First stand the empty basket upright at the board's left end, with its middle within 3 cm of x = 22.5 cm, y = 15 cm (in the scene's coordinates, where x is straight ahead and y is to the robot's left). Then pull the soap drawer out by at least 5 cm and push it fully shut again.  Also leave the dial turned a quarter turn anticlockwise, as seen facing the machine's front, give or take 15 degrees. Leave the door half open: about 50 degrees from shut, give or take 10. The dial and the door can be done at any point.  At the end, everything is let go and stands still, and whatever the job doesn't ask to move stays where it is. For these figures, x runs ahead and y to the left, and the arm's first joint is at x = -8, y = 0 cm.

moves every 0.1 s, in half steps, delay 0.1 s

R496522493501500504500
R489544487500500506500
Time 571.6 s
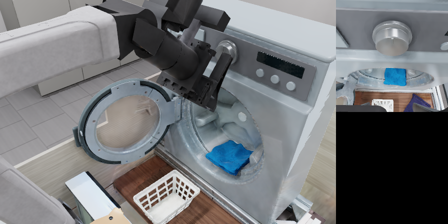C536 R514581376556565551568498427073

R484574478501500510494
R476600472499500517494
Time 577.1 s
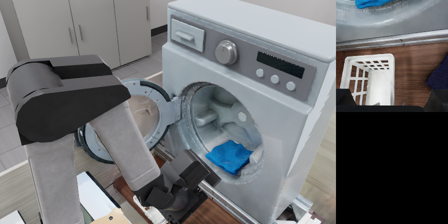C536 R502656363529579554565525428038

R532486515501506491500
R525488513502504493500
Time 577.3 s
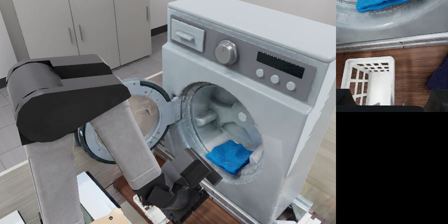C536 R503656364530578554565525428038

R514494506
R504500501
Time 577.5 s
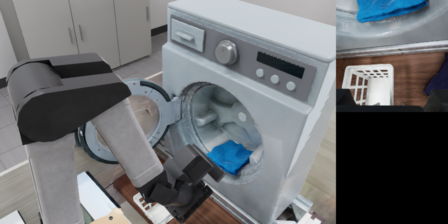C536 R506654365533577555565523428038

hold
hold
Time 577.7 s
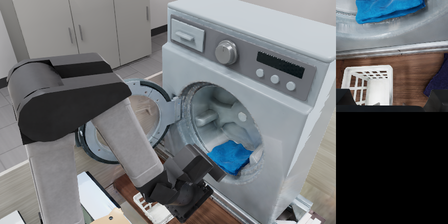C536 R506655365533577554564523427038

hold
hold
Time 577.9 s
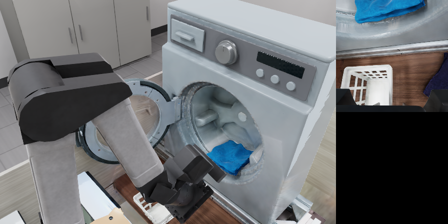C536 R506655365533577554564523427038

hold
R500500500500500500462
R499500498500500500462
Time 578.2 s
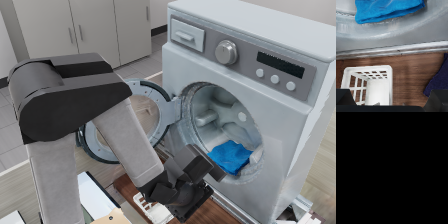C536 R506655365533577554564523427024

R499500498500500500477
R499500498500500500495
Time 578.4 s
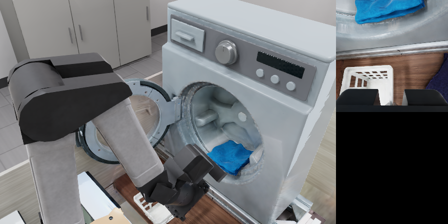C536 R506655365533577554564523427005

R499500498500500500495
R499500498500500500495
R491490511
R484480522
R469480546
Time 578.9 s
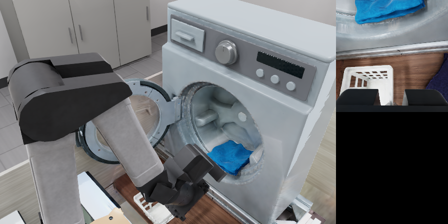C536 R506655366533577554565523427005

R457482562
R466486551
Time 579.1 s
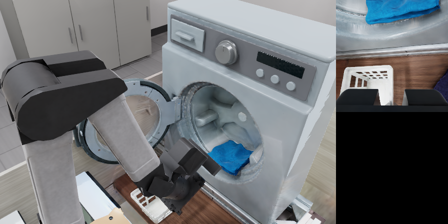C536 R502654371532578554567522429005

R471488554500506500495
R479486553501510497495
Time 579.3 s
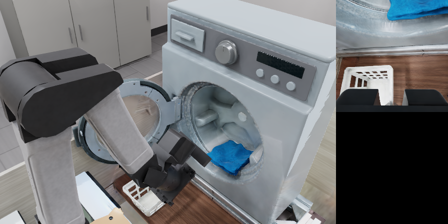C536 R498654374530578555568523430005

R480488555501510497495
R478494549502508499495
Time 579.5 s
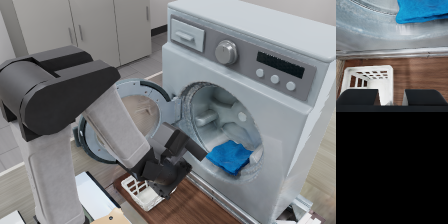C536 R496653379531578554568522430005

R484500535501508502495
R488502529501508502495
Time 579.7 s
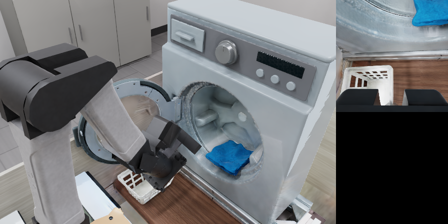C536 R494653383531578554567522429005

R492500526502506499495
R491498524502506499495
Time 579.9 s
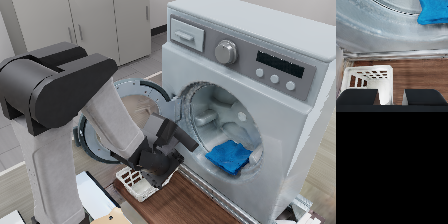C536 R493653385531578554567522429005

R495498518
R499500517
